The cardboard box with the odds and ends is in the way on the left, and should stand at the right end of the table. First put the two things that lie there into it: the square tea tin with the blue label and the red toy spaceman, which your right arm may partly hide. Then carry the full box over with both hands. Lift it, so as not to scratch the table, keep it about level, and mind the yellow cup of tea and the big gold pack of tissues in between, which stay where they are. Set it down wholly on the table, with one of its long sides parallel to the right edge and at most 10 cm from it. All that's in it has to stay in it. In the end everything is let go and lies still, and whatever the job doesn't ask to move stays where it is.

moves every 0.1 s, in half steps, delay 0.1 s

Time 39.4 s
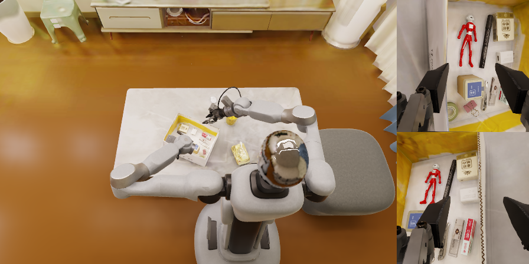C563 R508856452430570511541528587059e629764400 L470856412490589545539462584054e423751319

R496502498 L501506480502500492500
R496502498 L499506482502500494500
R496502498 L501506482502500494500
L501504488
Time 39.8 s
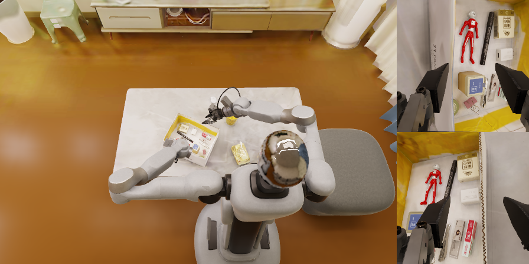C563 R507856452430570511541528587059e629765400 L470857410494588547537458583054e423749314

L500504494
L502502498
L502502496
L502502496
L502502496
L502502496
L502502498
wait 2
R502522498 L504522498
R504544496498502500500 L506544496
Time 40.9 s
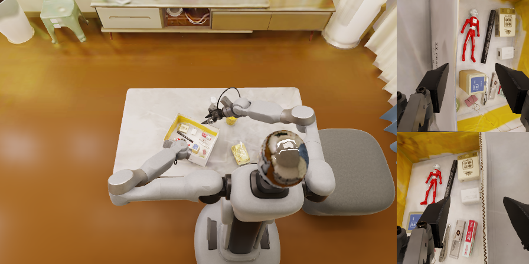C563 R507857452429570511541528587059e628766400 L470858409495588548536457583054e423749313

R508556494 L500552494
R506552496 L496548498
R504540500 L496538500
R502532500 L496532500
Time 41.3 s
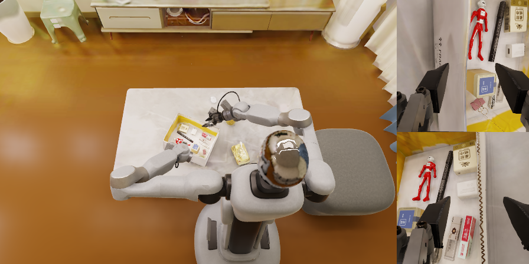C563 R507866451430570511542529586059e626771399 L472867408496588547536457583054e423751318

R502528502e496526492 L494528502
R504526500e497528490 L494526500
R500514500500500502460 L494516500498498502460
R500504502500500500460 L496508500498498500460
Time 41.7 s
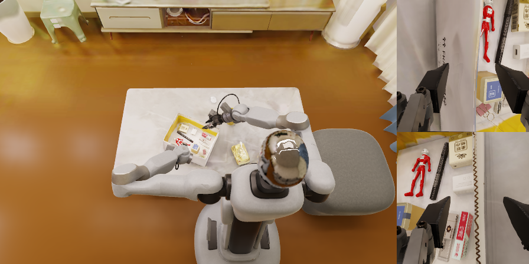C563 R508872451430570511542529586053e625775398 L471872408495588547536458583048e423753321

R500500502500500500460 L496502502500500500460
R500500500500500500472 L496500502502500500476
R502500502502500500484 L496498502502500500483
R504500504502500500489 L494498502500498502483
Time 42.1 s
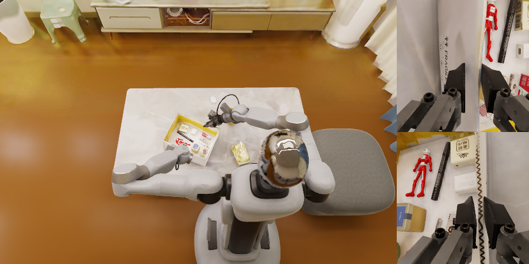C563 R507872450430570510542529586012e625775397 L472873408496588547536458583018e423753321

R504480504500500500489 L494480502500498502483
R504462504500500500489 L494460504
R504448508 L494450508
R504450508 L494452508
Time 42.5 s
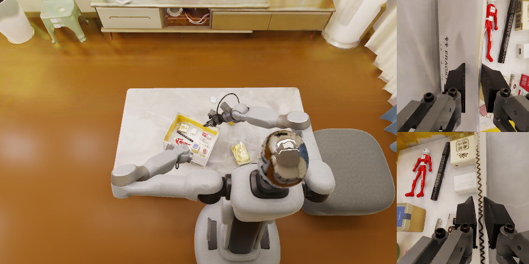C563 R507868450430570510541529586012e626774398 L472869407495589546536459583018e423752319

R504470506 L494472506
R504488506 L494488506
R504496504 L494496504
R504496504 L494496504
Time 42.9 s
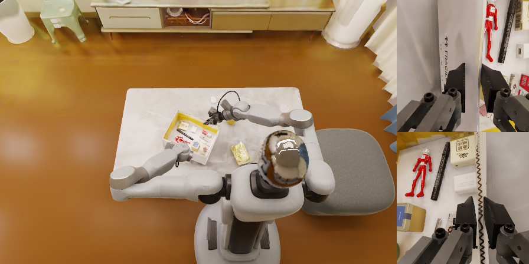C563 R507863450430570510541529586012e628771399 L472864408496588546536458583018e423750317

R502496506 L492496504
R502496506 L492496504
R502498504 L492498504
R502498504 L492498504
R502498504 L492498504
R502498504 L492498504
R502498504 L492498504
L492498502
L494500502
L494500500
L494500500
L494500500
L494500500
L494500500
L494500500
L494500500
L494500500
L494500500
R512482501500504500490 L502482502500502500490
R522462499 L510462503
R532438498502506500490 L520438503502504500490
R540424494502506498490 L526424501500506500490
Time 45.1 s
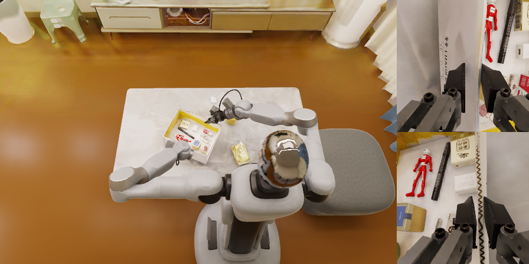C563 R510858450429570512543529585012e634768398 L474858409496588547538458582018e423750315

R550414493502508498490 L534416502500508500490
R556410493502510500490 L540412504500510500490
R561434491500510500490 L542434504500512500490
R563454491502510498490e561452481 L544456506502512500490
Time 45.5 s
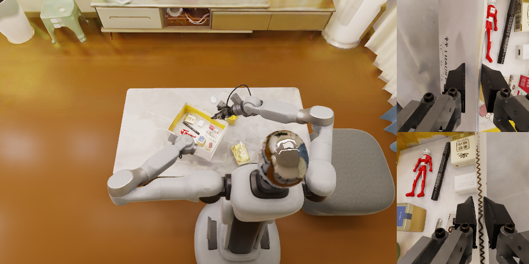C563 R520841449430570516549530582012e648760396 L481842410499588547543458580018e423749313

R542478492502506498490e537456490 L530478500500508500490
R549490491502508498490 L532488502498508500490
R565498487500512498490 L544494502498512502490
R551500491500508498490 L534496504500510502490
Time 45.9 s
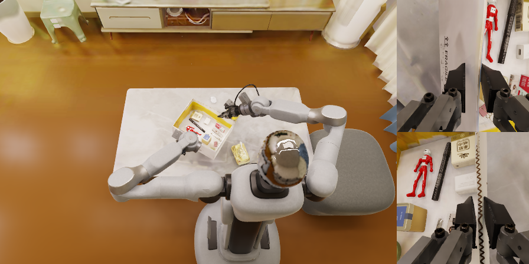C563 R531835448432570522555529579013e658753393 L489837411503588547549457576018e423750316

R549502491500508498490e535478480 L534500504500508500490
R563502489500512498490e548476472 L544500506498510500490
R553504491500510498490 L534500504498510500490
R549504489502510498490 L532502504500510500490
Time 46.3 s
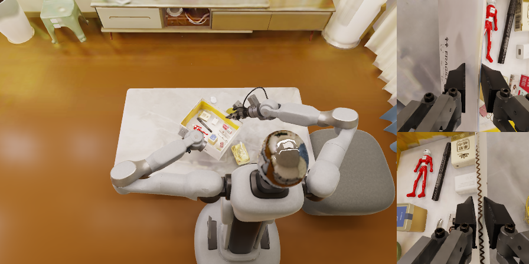C563 R542835446434570526560529574013e667750387 L498836413506588547554457572017e424752324

R563504487502512498490 L544502506500512500490
R551506489500510500490 L536502504498508500490e506524532
R549506491500510500490 L534502506500508502490e508526532
R563506487500512498490e540488462 L544504508500512502490
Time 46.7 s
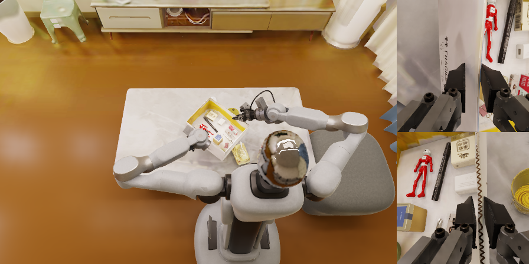C563 R552835444435570531565529570013e675749381 L505836414510588547559457568017e425754331

R549506487500510498490e530486472 L534504504498510500490
R549504489500510498490 L534502506498510500490
R563504487500512498490 L546502508500512500490
R549504491500510498490 L534502506500510500490
